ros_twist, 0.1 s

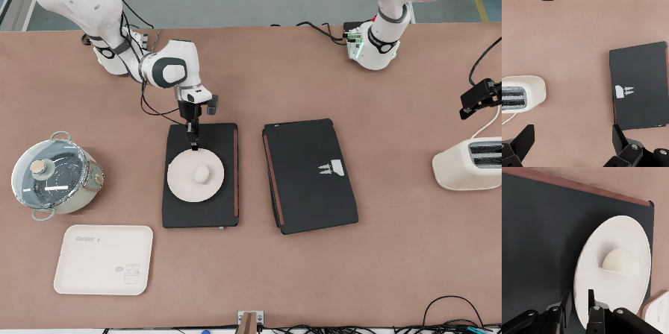R 417 -185 72, 66 1 -76, 76 2 66, 23. L 557 490 515, 0 1 -100, -1 -100 -1, 89. Camera 854 30 1052, -34 -1 -94, 1 100 -2

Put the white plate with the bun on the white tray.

right_twist: {linear: {x: 0.026, y: 0.000, z: -0.021}, angular: {x: 0.00, y: 0.00, z: 0.00}}
right_gripper: {position: 0.023}
left_twist: {linear: {x: 0.000, y: 0.000, z: 0.000}, angular: {x: 0.00, y: 0.00, z: 0.00}}
left_gripper: {position: 0.089}
